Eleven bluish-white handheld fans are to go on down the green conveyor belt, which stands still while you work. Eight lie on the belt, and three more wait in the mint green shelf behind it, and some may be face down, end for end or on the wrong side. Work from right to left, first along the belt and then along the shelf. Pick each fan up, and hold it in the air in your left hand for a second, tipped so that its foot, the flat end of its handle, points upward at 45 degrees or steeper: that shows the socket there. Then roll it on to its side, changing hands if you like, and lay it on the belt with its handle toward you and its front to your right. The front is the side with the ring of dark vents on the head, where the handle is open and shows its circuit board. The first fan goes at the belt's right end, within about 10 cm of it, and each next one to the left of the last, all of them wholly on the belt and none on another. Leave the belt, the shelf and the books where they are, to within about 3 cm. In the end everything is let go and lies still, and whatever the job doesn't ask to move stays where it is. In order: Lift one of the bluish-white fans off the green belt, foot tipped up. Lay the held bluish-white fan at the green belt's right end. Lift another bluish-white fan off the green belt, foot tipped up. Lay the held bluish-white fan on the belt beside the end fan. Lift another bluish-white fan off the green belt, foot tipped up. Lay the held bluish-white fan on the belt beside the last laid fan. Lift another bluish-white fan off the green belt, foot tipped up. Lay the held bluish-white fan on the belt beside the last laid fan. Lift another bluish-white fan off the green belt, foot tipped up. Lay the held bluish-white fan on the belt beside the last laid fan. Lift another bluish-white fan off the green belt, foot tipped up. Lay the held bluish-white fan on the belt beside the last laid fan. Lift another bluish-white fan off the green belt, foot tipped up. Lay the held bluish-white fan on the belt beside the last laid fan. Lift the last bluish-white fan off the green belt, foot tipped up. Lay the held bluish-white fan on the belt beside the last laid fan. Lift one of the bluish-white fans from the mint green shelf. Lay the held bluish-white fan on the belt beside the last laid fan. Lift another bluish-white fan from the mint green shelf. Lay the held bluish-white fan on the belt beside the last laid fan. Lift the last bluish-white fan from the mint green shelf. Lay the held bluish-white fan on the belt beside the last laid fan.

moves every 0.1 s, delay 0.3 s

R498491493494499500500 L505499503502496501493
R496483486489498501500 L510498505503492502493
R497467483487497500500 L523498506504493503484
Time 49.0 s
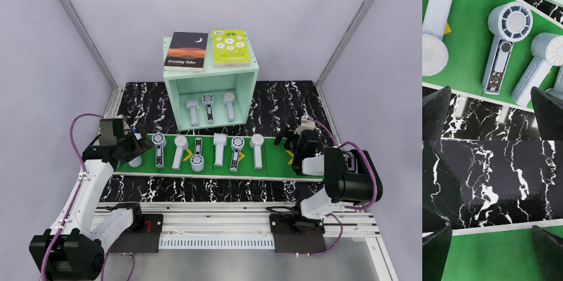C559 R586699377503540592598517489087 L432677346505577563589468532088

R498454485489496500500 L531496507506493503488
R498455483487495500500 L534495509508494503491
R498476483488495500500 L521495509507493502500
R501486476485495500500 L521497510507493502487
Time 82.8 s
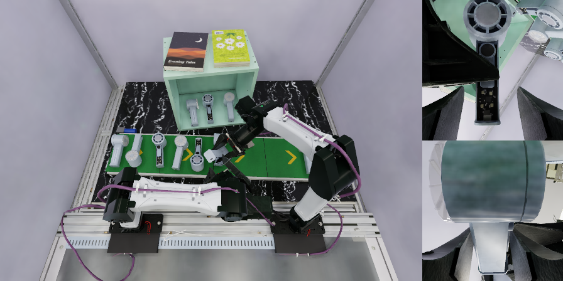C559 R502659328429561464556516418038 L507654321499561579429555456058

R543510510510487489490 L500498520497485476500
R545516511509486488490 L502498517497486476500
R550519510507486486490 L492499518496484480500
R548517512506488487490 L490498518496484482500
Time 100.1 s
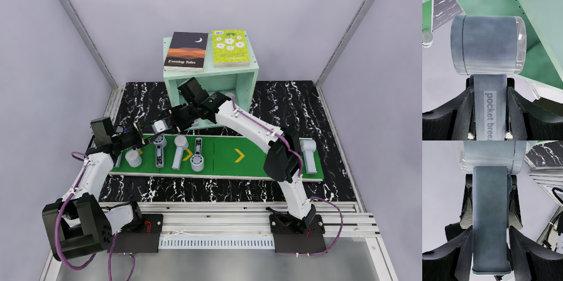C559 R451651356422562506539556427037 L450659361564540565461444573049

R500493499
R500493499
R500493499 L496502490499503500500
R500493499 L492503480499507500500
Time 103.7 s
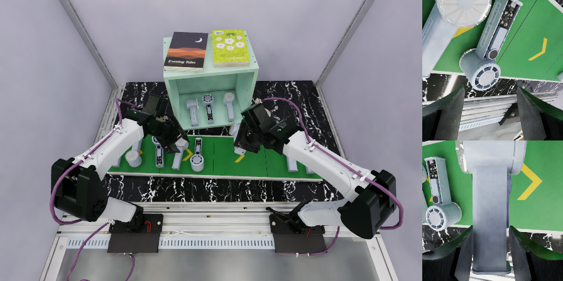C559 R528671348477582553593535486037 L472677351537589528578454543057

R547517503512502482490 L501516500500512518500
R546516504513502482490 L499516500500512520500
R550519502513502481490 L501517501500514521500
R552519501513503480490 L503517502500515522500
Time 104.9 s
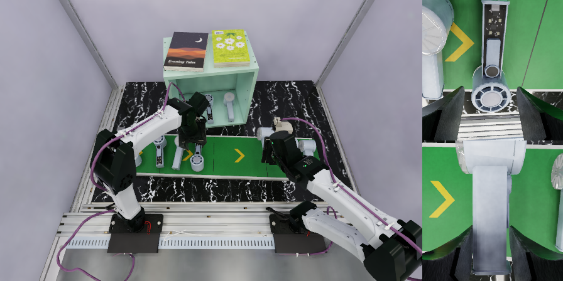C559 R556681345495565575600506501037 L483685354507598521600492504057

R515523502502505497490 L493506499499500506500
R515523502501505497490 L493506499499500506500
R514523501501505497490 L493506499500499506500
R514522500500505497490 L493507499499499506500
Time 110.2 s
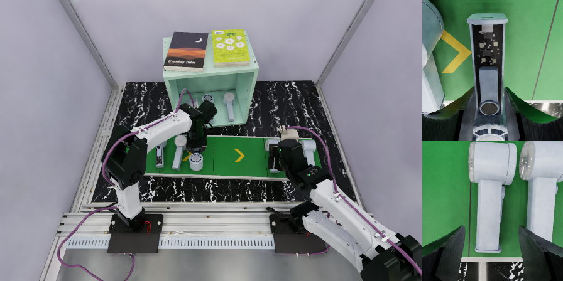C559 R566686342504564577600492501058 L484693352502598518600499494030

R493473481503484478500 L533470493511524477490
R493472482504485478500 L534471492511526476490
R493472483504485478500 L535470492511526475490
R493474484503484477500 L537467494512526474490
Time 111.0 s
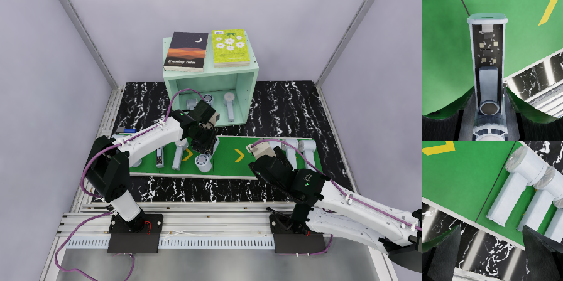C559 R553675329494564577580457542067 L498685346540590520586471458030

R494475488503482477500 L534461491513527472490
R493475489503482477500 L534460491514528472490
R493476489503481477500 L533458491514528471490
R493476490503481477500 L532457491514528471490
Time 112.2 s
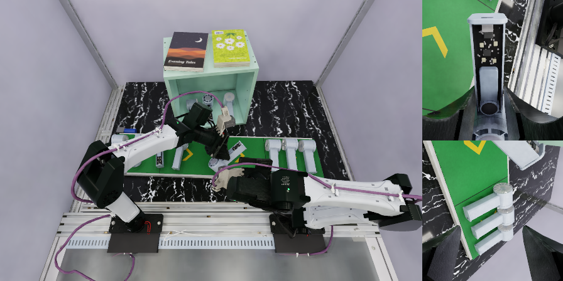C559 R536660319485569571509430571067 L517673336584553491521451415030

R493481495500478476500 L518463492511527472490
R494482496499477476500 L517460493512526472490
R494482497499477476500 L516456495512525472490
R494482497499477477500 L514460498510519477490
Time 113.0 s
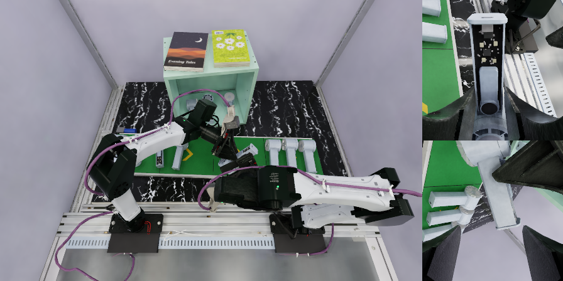C559 R528651317485576563455438564067 L525665331589526462474459412030

R494485503499481482500 L504476501506507489490
R499490503499487486500 L504476502505506490490
R502493506500492492500 L504476501505506490490
R504494508501496496500 L503479501504505491490
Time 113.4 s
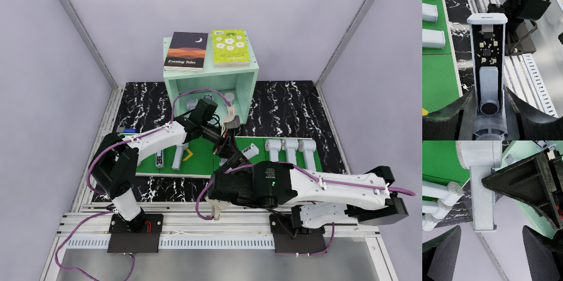C559 R523646317485579559433448553067 L525664331588524460471461413030

R505495507 L501485500503504493490
R505496507 L499493500501502496490
R506497506 L499497500
R508497505
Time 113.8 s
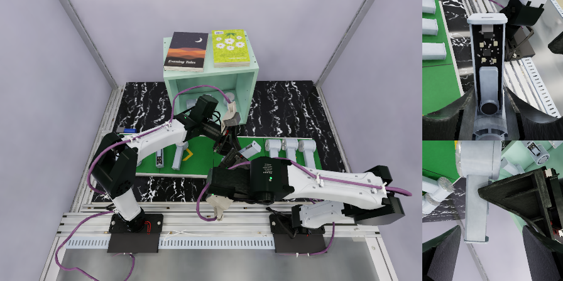C559 R521645320486580558425453547067 L527659331588520457465466413030

R511499504500502499500
R513499503
R515499504500503499500
R514498502
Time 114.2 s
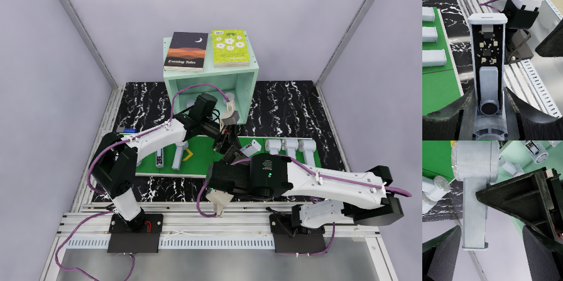C559 R521645322486580558425453546067 L527658331588517455462468413030

R511497501
R509497499
R509497499
R509497499
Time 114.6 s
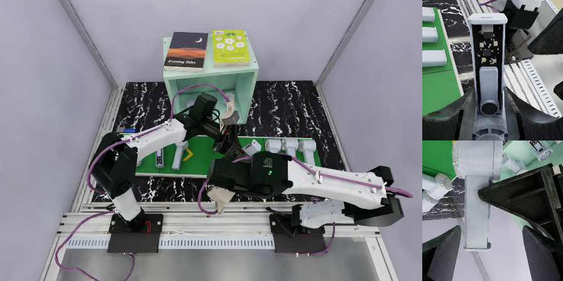C559 R523646323488580558425454548067 L527658331588517455462469413030

R509497499
R509497499
R507499499
R506500499
R504502500
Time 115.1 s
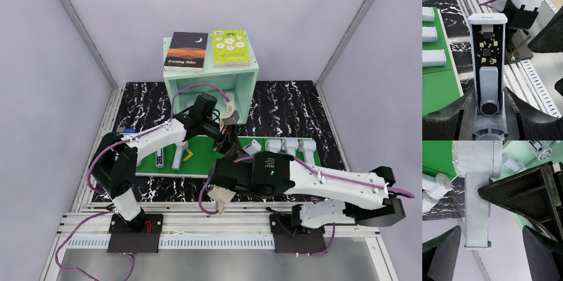C559 R523645323487580559426453548067 L527658331588517455462468413030

R502501500
hold
hold
hold
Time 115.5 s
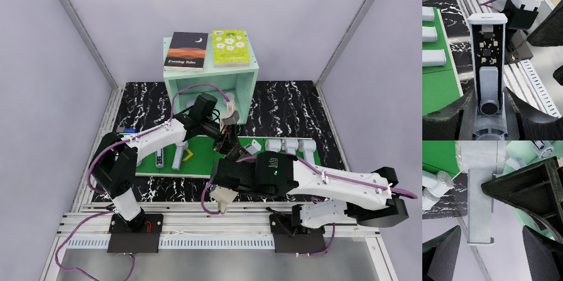C559 R525645323488580558425454548067 L527658331588517455462468413030

hold
hold
hold
R498504504500498503500
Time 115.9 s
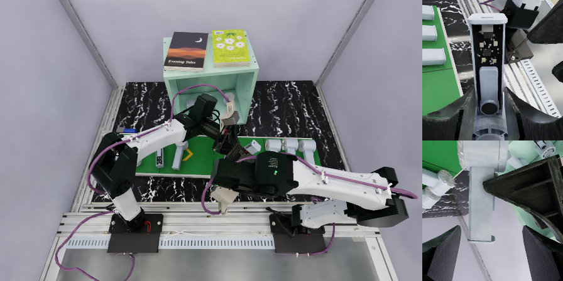C559 R525645323488580558425454548067 L527658331588517456463467413030

R498507508500496505500
R504512514500496505500
R508511518500496506500
R506508519501496506500
R503506519501496505500
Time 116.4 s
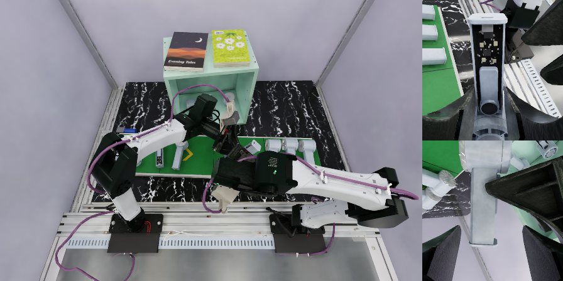C559 R527647324489581558425455548067 L527658332588518456463468413030

R498504515501496504500
R496503513501496503500
R496502510501496503500
R497501508501497503500
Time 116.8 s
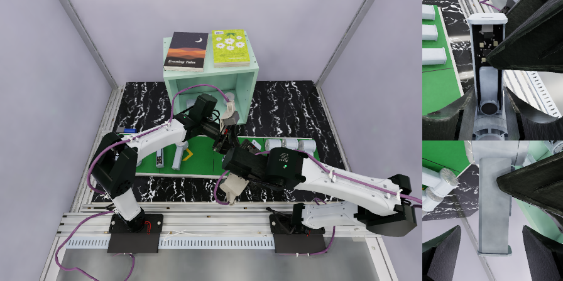C559 R532651330488580558427453549067 L527658332588518456463468413030

R498500505501498503460
R499499502501499503460
R498499501500499503460
R500500499500499501463
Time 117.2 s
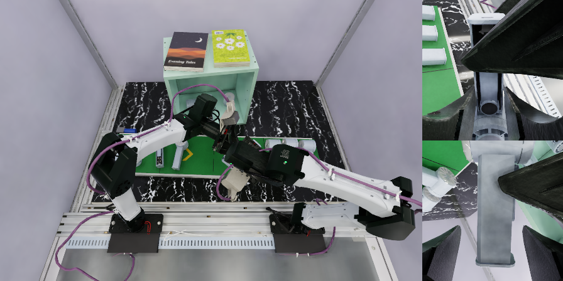C559 R534652333489580558426454549062 L527658331588518456463468413030

R500500499500499501463
R500500499500499501463
L500499501500500500529
L500500500500500500529
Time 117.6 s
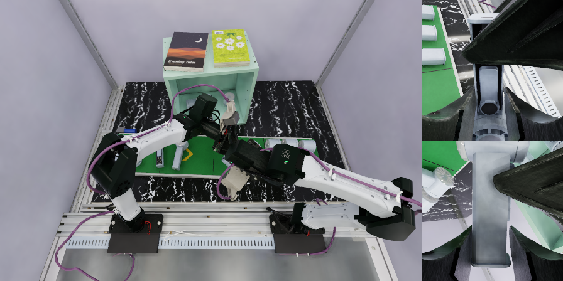C559 R533652334487580559427453549037 L527658331588518456463468413030

L500500501500500500528
R499498500 L500500501
R498496501
R498497501
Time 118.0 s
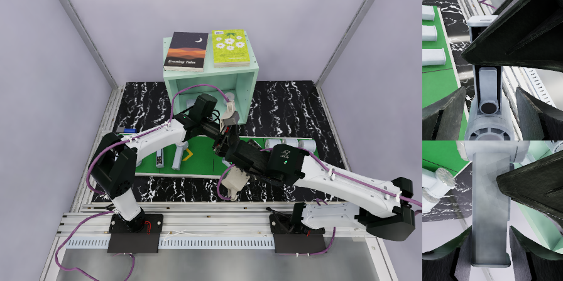C559 R533653333488580558426453549037 L527658331588518456463468413056

R498498502
R498498502 L490497500498502502500
R498498502 L479493499496504503500
R498498501 L469488508497501505500
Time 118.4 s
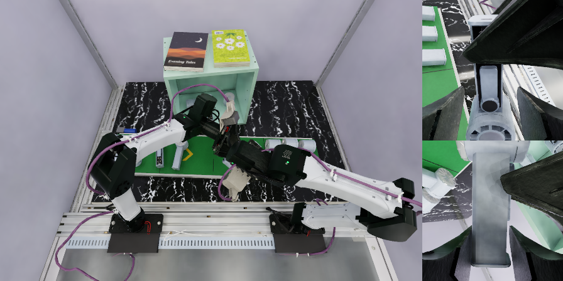C559 R534652333487580558426453548037 L526658331588518456463468413058

R498498501 L464486515498498505500
R498498501 L465490515498496506500
R497499502501505507490 L468503514497491510500
R496500504501510512490 L472512513496486512500
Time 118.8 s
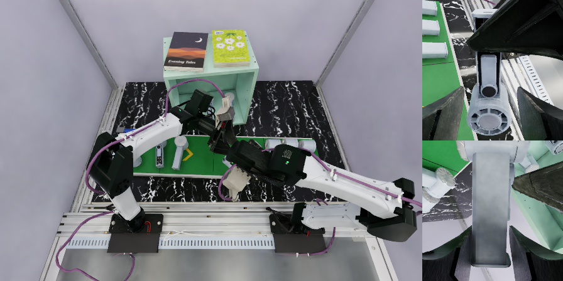C559 R534652333487580558426453548037 L521655335588520458465467412058

R498504505501516517490 L472519511495482515500
R500509505500520519490 L469522509495479518500
R502512505500522520490 L468523510495478519500
R503512506500523521490 L468525511495477520500
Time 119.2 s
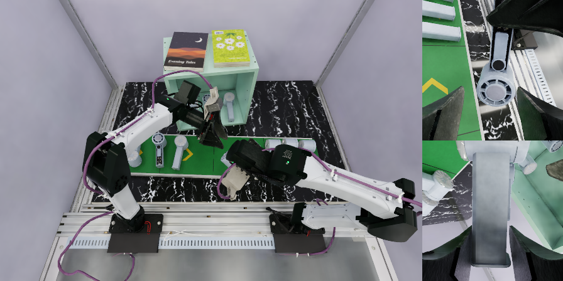C559 R533652334485579559430449550037 L511654341590526466477463410058

R503511506500524522490 L468528511494477520500
R504510507501525523490 L467530510494477521500
R503509507501525523490 L468529510494476521500
R503510507501525523490 L467529509493476521500
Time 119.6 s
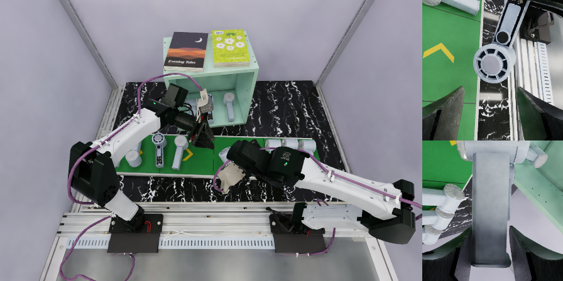C559 R533656335483577561449440562037 L502658343590540483502457410058

R503509507502526523490 L467529508493476521500
R502509507502526523490 L466529509493476521500
R502508507502526523490 L467529508493475521500
R503508508502526523490 L467529507493475521500
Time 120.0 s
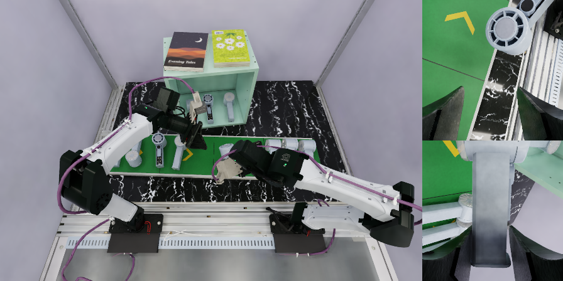C559 R535660336482575564475434571037 L493664346584554500528457414058

R503508508502526523490 L467528507493475521500
R503508508502526523490 L467527507494475521500
R502508507503526524490 L467527507494475522500
R502507507503526524490 L467527506494475522500
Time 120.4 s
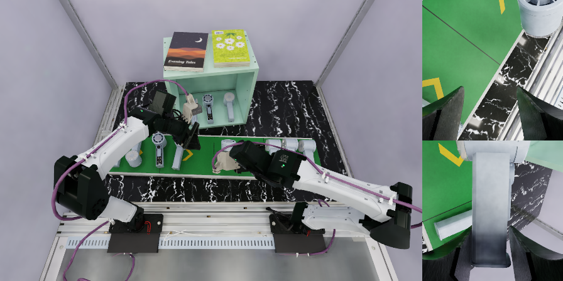C559 R536664337483572567503432573037 L485670348572568513552460425058

R502507507503526524490 L469525505494476521500
R502506508503526524490 L470525505495477520500
R502506508503526523490 L473524503495478519500
R502507507503526523490 L476524502495480518500
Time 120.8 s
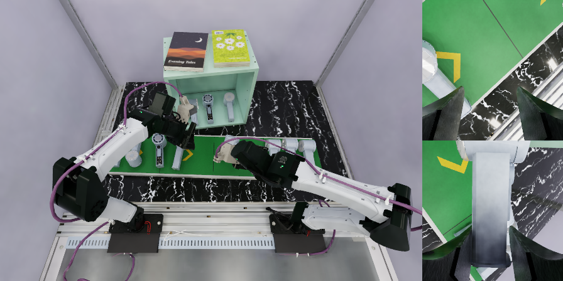C559 R537668338485570570531436570037 L477675350555580524573468440058

R502507507503526523490 L478524501494481518500
R502507508503526523490 L479525501494482517500
R502507508503526523490 L481525501494484517500
R502506508503526523490 L483522502494485516500
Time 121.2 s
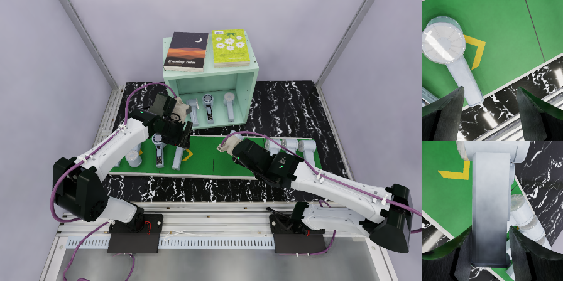C559 R538672339488567573556444561037 L470678352538587531587477456058

R502507507503526523490 L485519502495486515500
R502507507503526523490 L486516503496486514500
R502507507503526522490 L488512505498487513500
R502507507503526522490 L489509506499488512500
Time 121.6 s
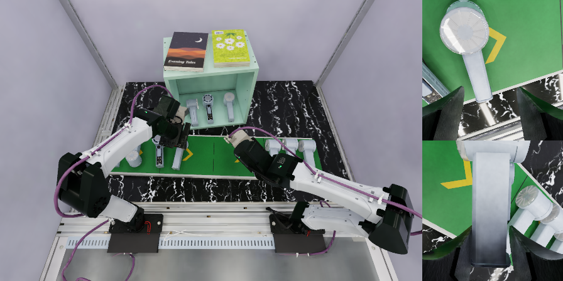C559 R539675340491566575577457547037 L466682352523592531594486470058

R503507507503526522490 L493508508499492510500
R503508507502526522490 L496507508499494509500
R503508508502526521490 L498506507500497507500
R501507509503525522490 L499505505500498506500
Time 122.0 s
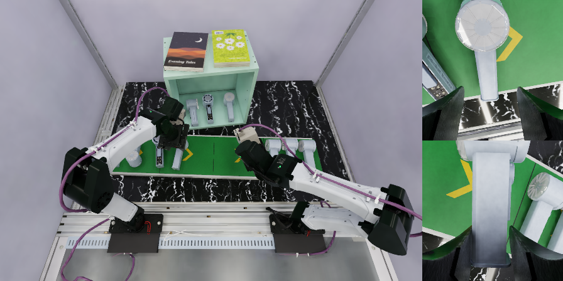C559 R540678340495565576592473529037 L463685352512595530598494481058

R501511508503521518490 L499504504500498505500
R502516507503517515490 L499504504500499505500
R504519506503512508490 L499504504500499505500
R505519507503508504490 L499504504500499505500
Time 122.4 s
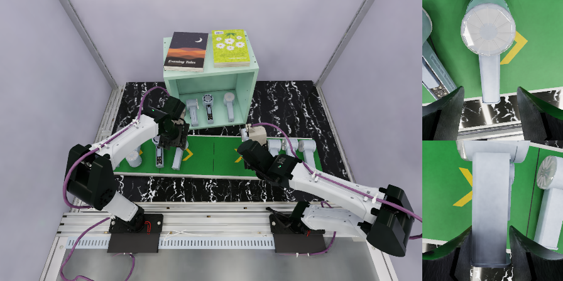C559 R540681341498565576599492509037 L462686353509595529599496483058

R505517507503505502490 L499504503500499504500
R505516507503504501490 L498502501
R505516506503503500490 L498500501
R503515505502502499490
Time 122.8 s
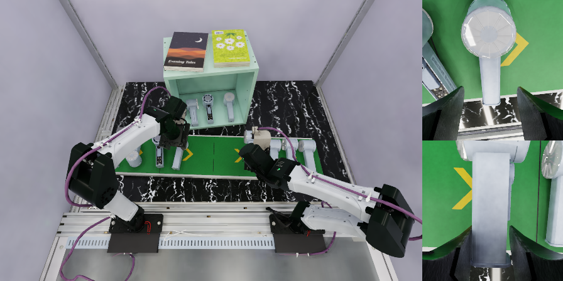C559 R541687341500565576600500500037 L463687353506595529599498484058

R503514504
R503514504
R504513504
R504513504
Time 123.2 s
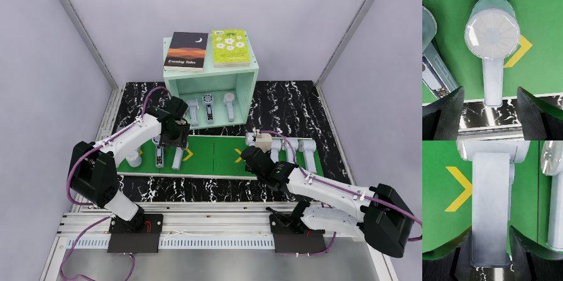C559 R543691342500564576600501498037 L462687354504595530599501485058

R503509504
R503508502
R504509501500501498490
R506510500499502497490
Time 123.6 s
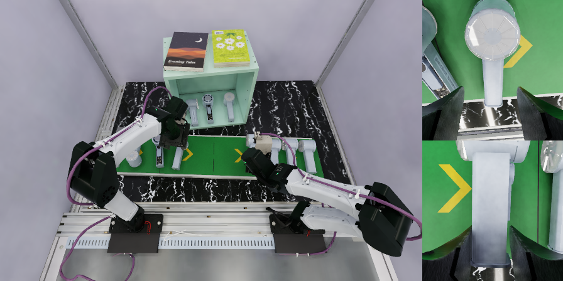C559 R544695342501564577600501497037 L462687354504595530599501485058

R506510500499502497490
R504508500499501497490
R503507500
R503505501
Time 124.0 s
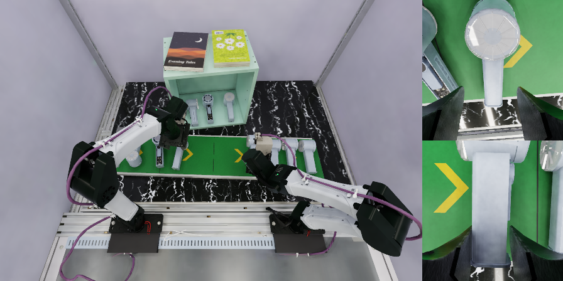C559 R545696342501564577600501497037 L462687354504595530599501485058

R503505501
R503505501
R502505501
R502504500
R502503500
hold
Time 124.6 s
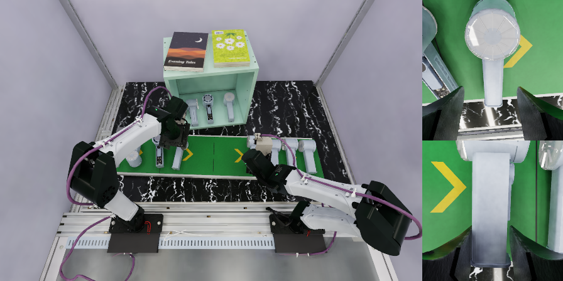C559 R545697342502565576600500497037 L462687354504595530599501485058

hold
hold
hold
hold
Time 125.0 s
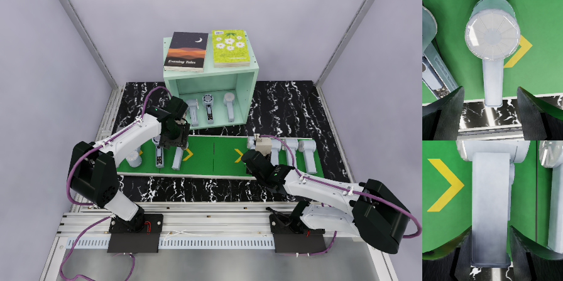C559 R545698341503565576600499497037 L462687354504595530599501485058

hold
hold
hold
hold
hold
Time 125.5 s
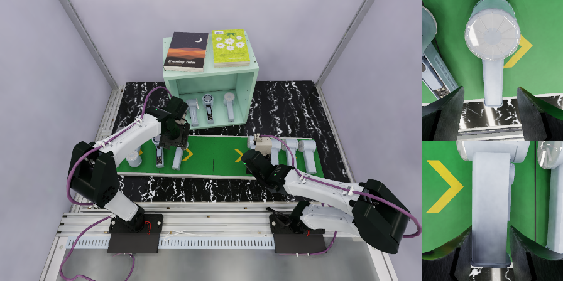C559 R546698342504565576600499496037 L462687354504595530599501485058

R503504500 L503507505502500499500
R505507501500499499490 L505513510504500498500
R507511501 L506524510504500498500
R506511502 L504535507503500498500
R503509502 L501538501500500500500
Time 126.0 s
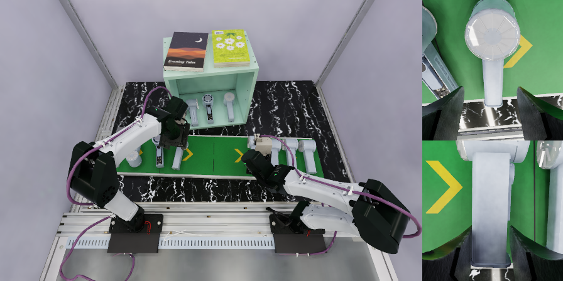C559 R546698342504565576600499496037 L462687354504595530599500485058

R499507502 L501534500
R496506502 L501525501
R495506502 L501521500
R496504502 L500518499500500500500
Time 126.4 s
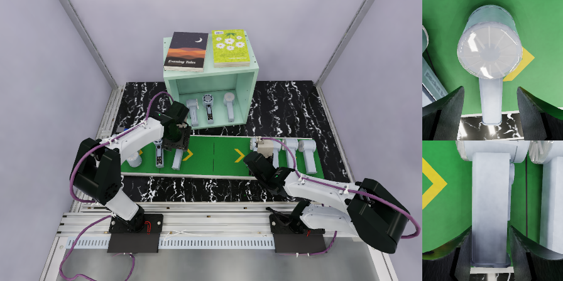C559 R549702342506565576600496496037 L463695355505595531599500485058

R496502501 L500517497
R497502499499498501522 L499514496498500501460
R497502499499498501522 L498512494498500501460
R497502499498498501521 L498509494498500501460
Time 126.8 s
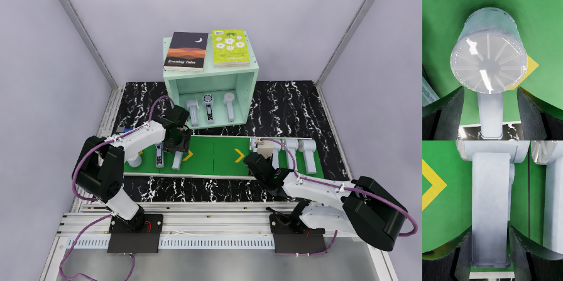C559 R549703342505564577600496496037 L463699355505595531599500485058

R499503497 L498509494498500501471
R500504496497498500500 L498509494498500501471
R499504496497498500500 L498509494498500501471
R504495490494498498500 L495500487495499502490
